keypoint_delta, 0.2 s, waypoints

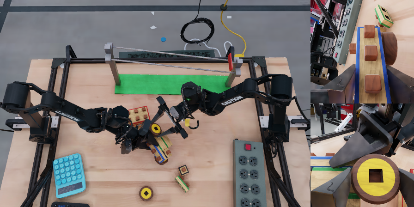R -11 904 300, -83 20 -52, -55 -12 83, 51. L -21 922 242, 84 40 -36, -50 84 -21, 31. Camera 1023, -1 91 41, 100 1 0

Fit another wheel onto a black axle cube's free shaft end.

R499509498476494535520504469 L500499499517473507486525494
